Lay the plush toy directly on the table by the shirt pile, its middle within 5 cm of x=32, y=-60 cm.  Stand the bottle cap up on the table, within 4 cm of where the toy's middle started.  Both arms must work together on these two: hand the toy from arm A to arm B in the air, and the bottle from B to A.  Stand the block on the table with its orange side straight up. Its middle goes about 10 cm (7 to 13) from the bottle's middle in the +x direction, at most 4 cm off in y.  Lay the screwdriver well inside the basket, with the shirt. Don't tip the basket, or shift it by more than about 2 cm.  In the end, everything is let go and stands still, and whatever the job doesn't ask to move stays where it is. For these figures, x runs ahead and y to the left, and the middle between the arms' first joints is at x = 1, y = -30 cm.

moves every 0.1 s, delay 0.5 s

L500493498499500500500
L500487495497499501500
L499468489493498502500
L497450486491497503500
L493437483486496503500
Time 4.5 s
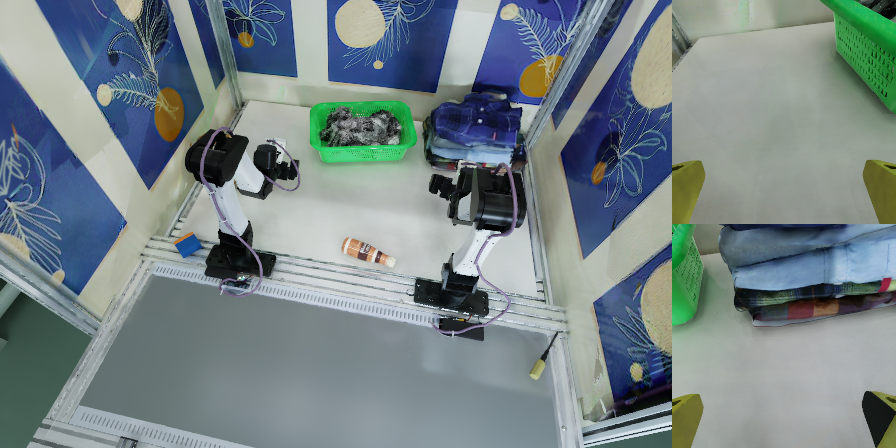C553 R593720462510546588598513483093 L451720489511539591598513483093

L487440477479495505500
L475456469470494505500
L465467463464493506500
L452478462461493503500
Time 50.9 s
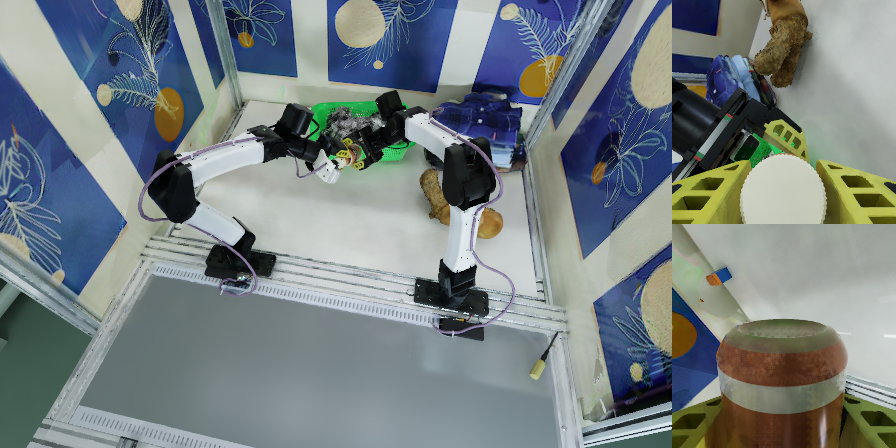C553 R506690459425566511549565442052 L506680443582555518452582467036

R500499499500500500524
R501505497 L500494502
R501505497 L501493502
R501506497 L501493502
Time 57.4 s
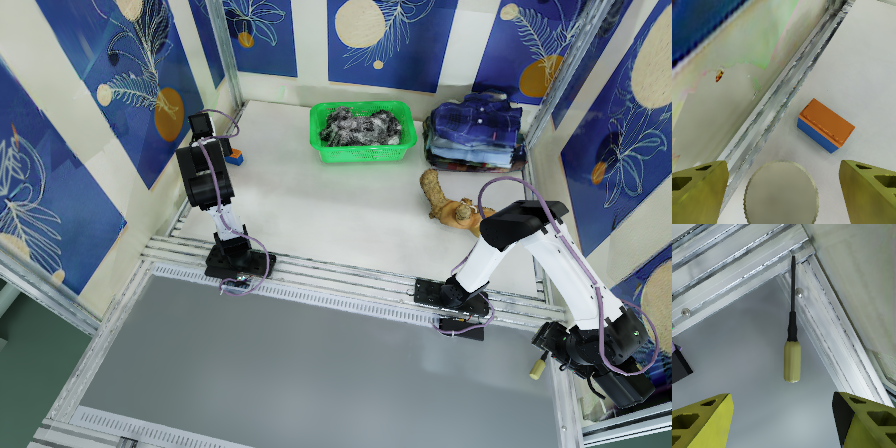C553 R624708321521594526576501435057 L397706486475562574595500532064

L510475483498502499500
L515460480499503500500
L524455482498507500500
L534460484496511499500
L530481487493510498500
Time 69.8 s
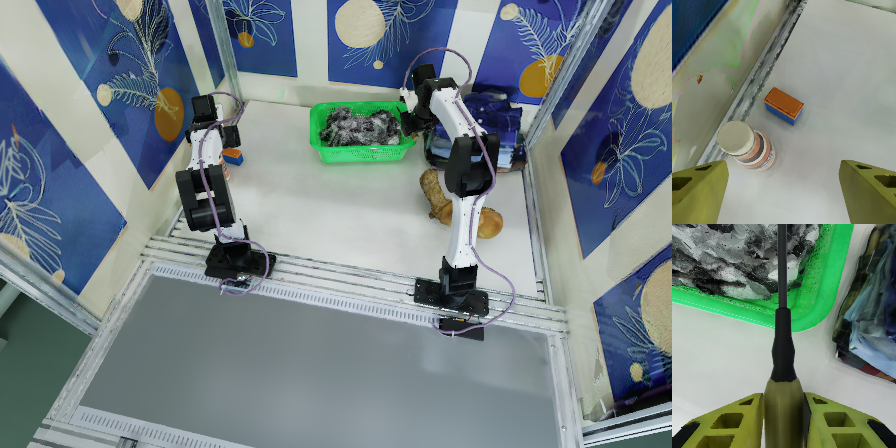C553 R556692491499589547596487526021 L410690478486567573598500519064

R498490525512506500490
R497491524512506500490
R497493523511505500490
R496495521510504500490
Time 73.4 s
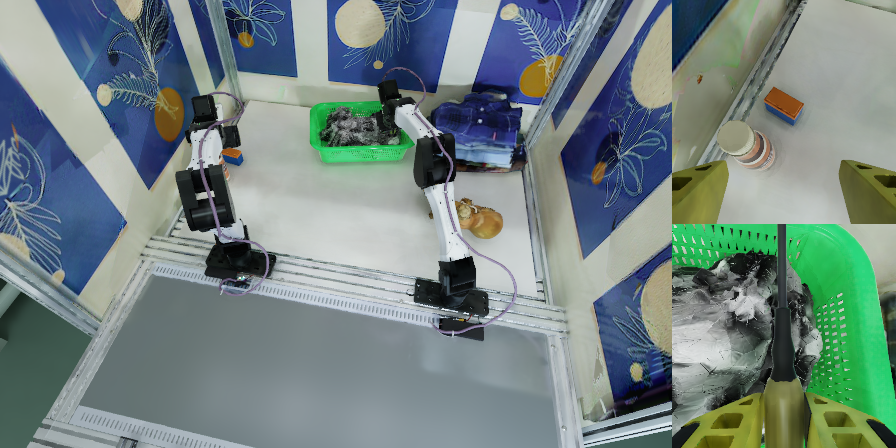C553 R548714525513574566598479505021 L410690478486567573598500519064

R505507505
R506509504
R506510503
R506509502
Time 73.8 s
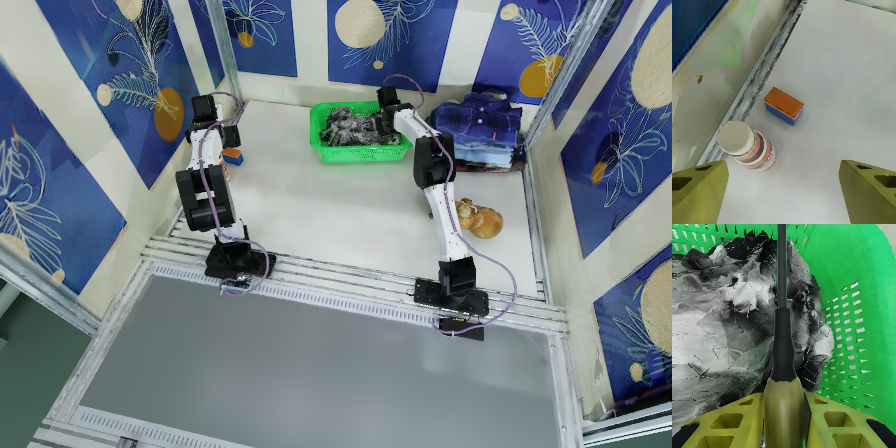C553 R548719525513575565598479505021 L410690478486567573598500519064

R506507502
R506507501
R506507501
R506507501
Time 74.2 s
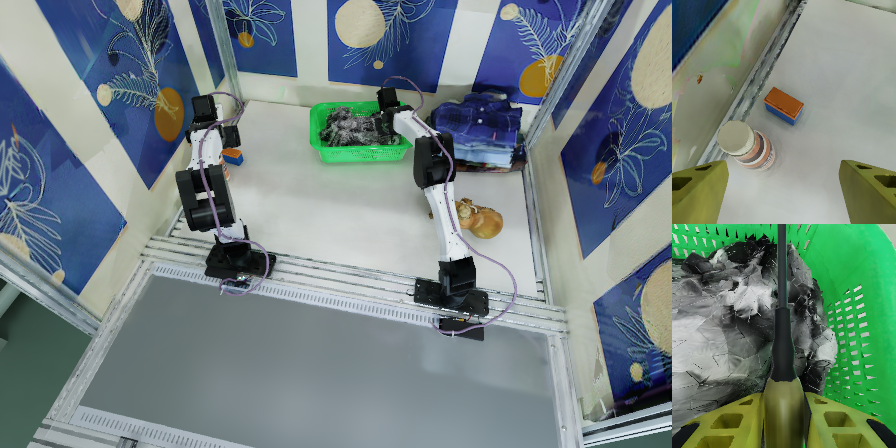C553 R548720526513573567598479504021 L410690478486567573598500519064

R506506500
R506506499
R506506499
R505506498
R505506497
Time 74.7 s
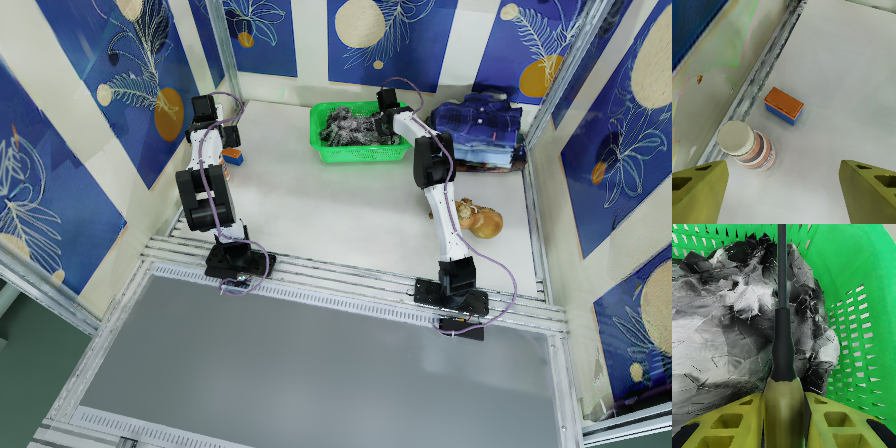C553 R548720527513573567598479504021 L410690478486567573598500519064

R504506497
R503506497
R502505496
R502505496
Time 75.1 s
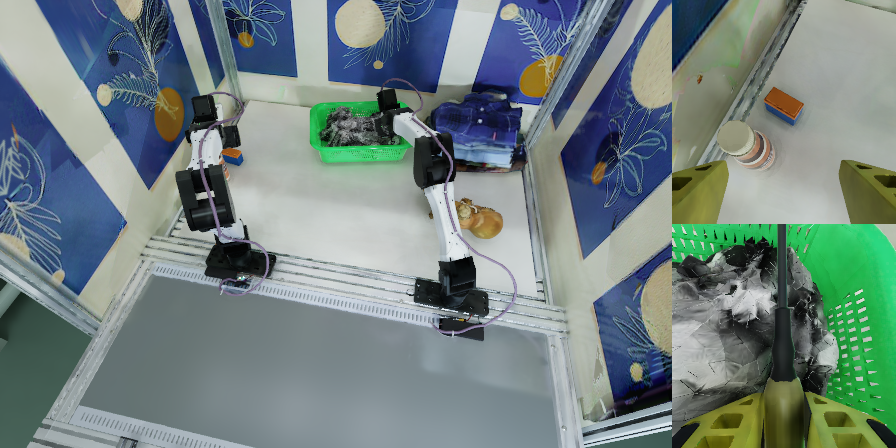C553 R548720527513572568598479504021 L410690478486567573598500519064

R501505496
R502505496
R501505497
R501505497
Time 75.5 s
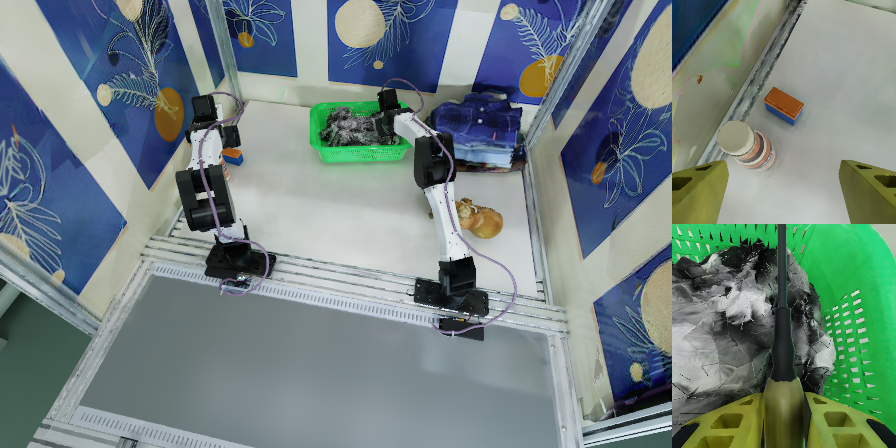C553 R549721527514572569598478503021 L410690478486567573598500519064

R501505497
R501504497
R501503498
R501503498
R501503498
R501503498
R501503498
R501503498
R500503498
R501503498
R500503498
R500503498
R500503498499500500514
R501503498499500500513
R500502499499500500512
R495503498
R495503498
R496503498
R496498498
R496494498
R496481496
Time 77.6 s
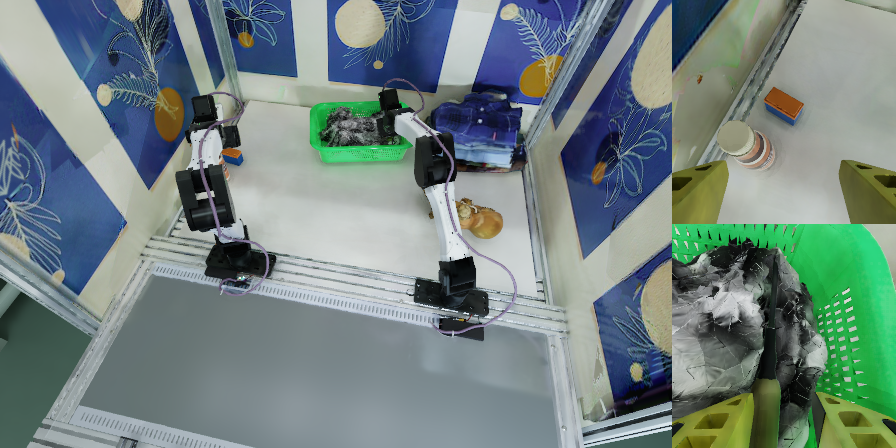C553 R550721528515571568597477502033 L410690478486567573598500519064

R497468494
R498453490
R498437489504499502500
R498425486507499503500
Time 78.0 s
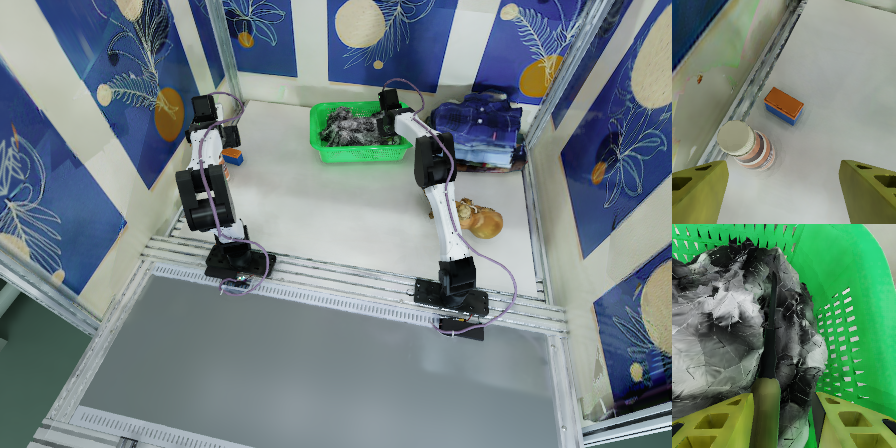C553 R551721527515571568597477502033 L410690478486567573598500519064

R497426492509499504500
R496429501513499504500
R495421503516499505500
R494424508518499506500
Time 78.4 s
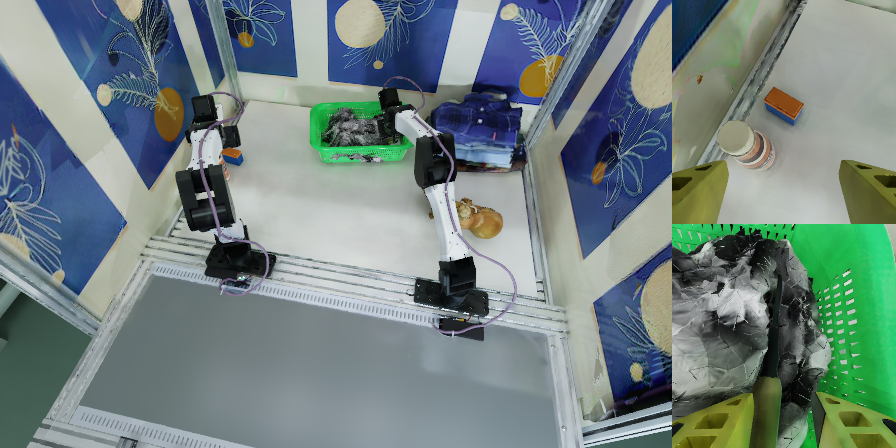C553 R552721523517577561597475504033 L410690478486567573598500519064

R493423512520499506500
R491425517522499507500
R491430519521499507500
R491429517521499507500
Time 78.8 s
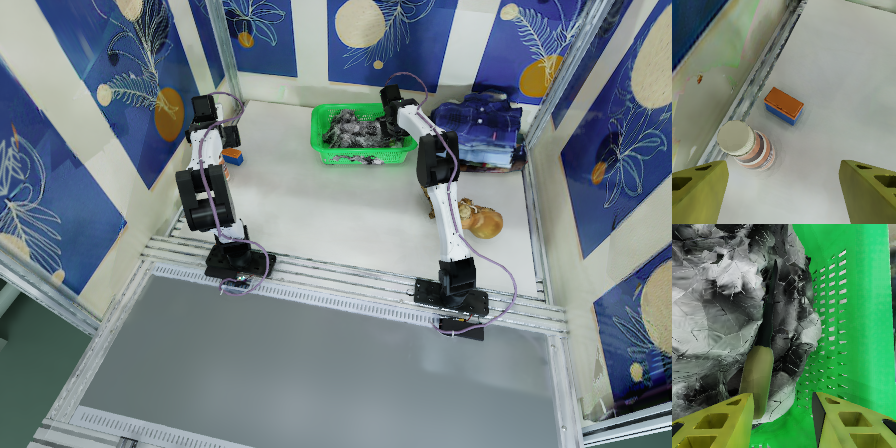C553 R554719515519582553596473507033 L410690478486567573598500519064

R491428518521499507500
R491431518521499506500
R492434514519499506500
R491440514518499506500
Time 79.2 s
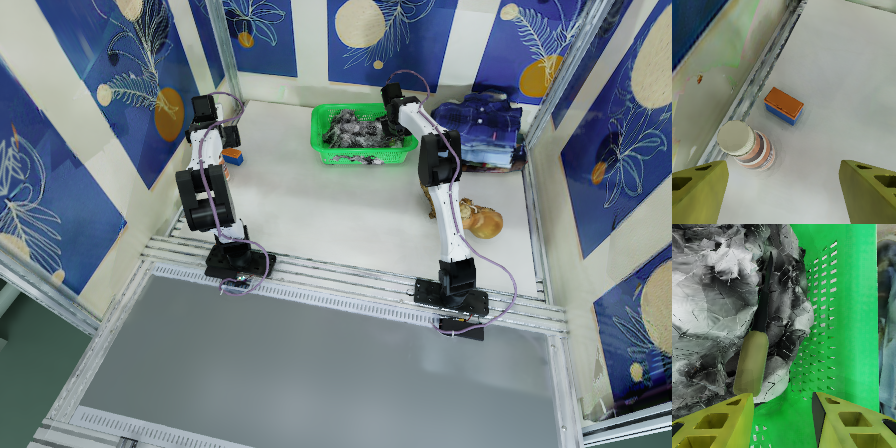C553 R554716513519583552596473507033 L410690478486567573598500519064

R492443514518499506500
R492446514517499506500
R491447515517499505500
R491447516517499506500
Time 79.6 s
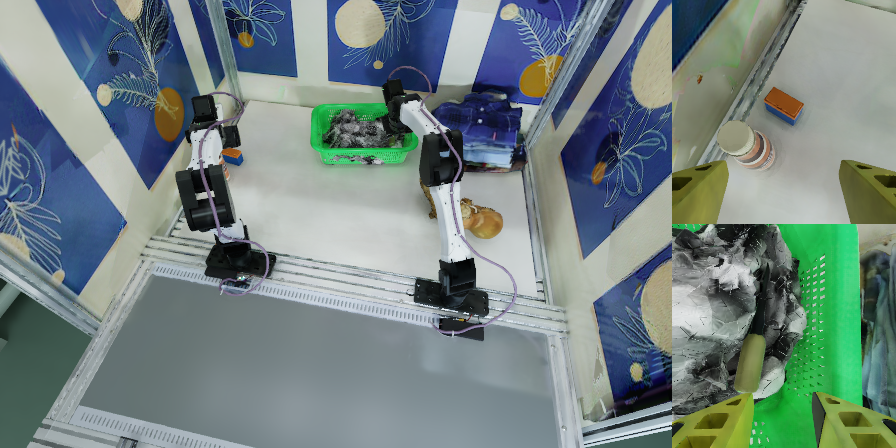C553 R554712513519582555596474506033 L410690478486567573598500519064

R491447516517499506500
R491449516517499505500
R491456516515499505500
R492470515512499504500
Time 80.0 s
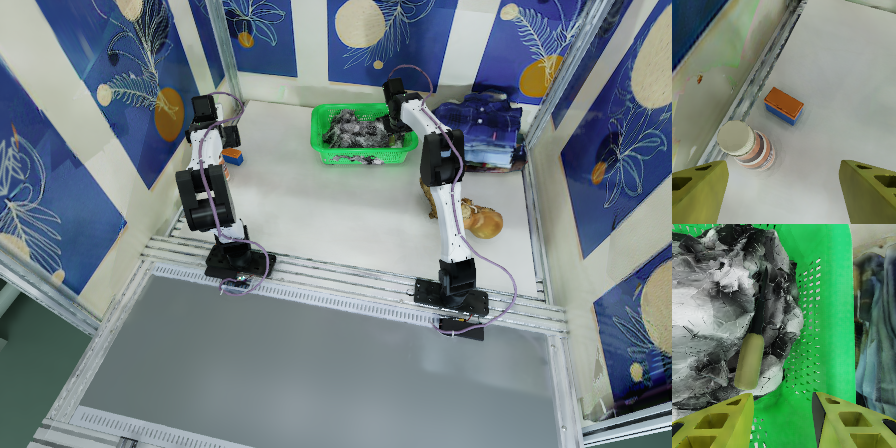C553 R555710513519581555596474506033 L410690478486567573598500519064

R493485512508499503500
R495496508504500502500
R497500505
R499502502
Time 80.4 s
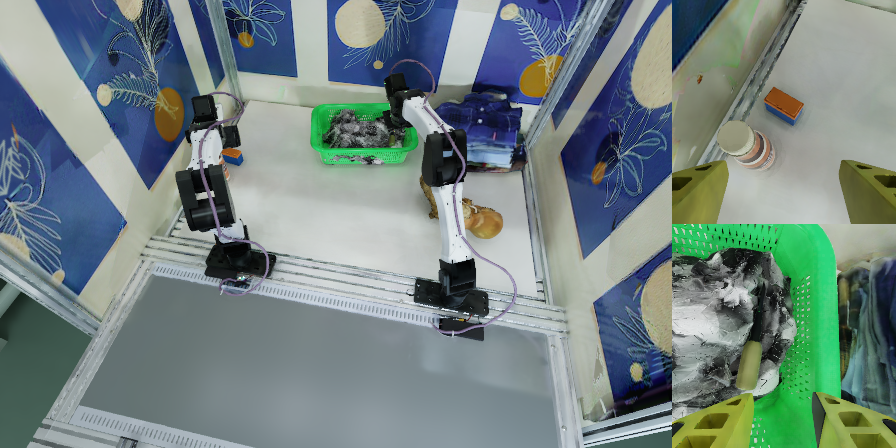C553 R554703514517578560597475505033 L410690478486567573598500519064

R499503502
R500505501
R500506500
R500507500
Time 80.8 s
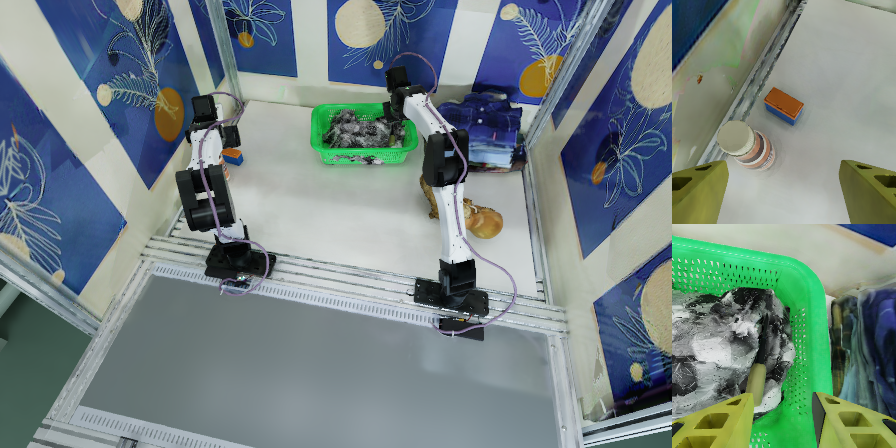C553 R552696517515573567597477503033 L410690478486567573598500519064

R500508499
R501508499
R501508499
R500508499
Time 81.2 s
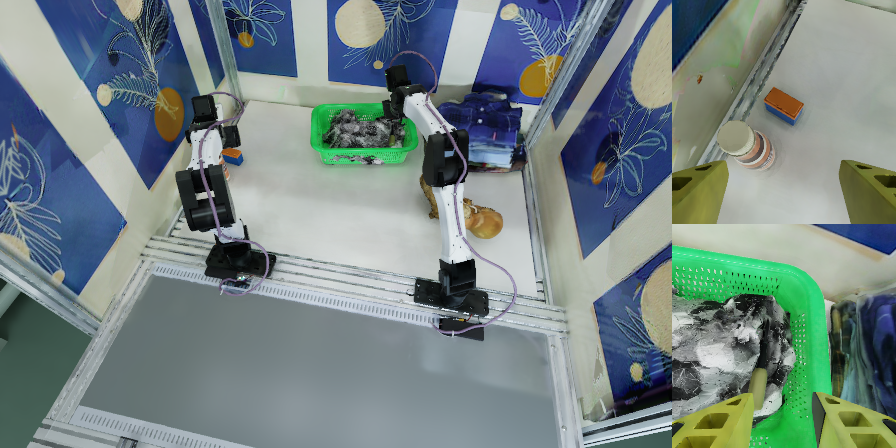C553 R552695517514572568597478503033 L410690478486567573598500519064

R500508499
R501508499
R501508499
R501507499
R501506499
R501504499
R501502499
R501502499
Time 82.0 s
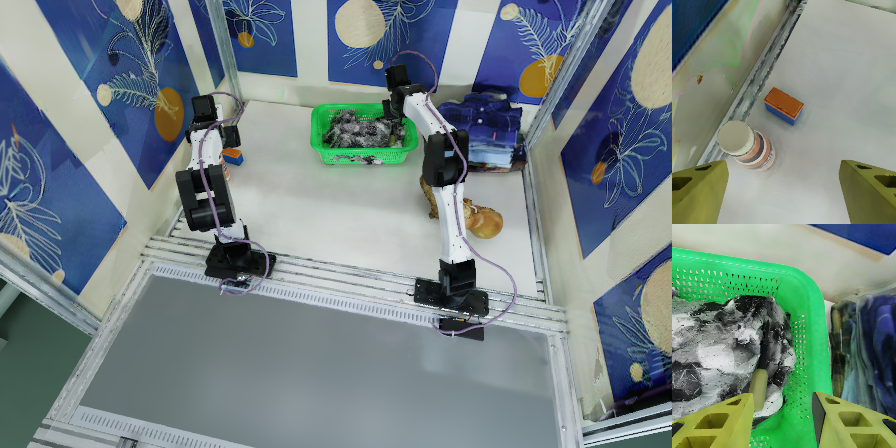C553 R552695518514572568598478503033 L410690478486567573598500519064

R501502499
R501502499
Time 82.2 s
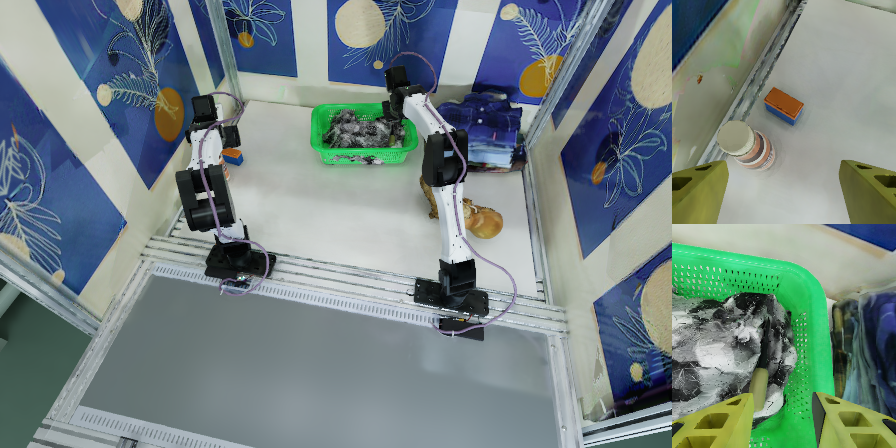C553 R552696518514573567598478503033 L410690478486567573598500519064

done
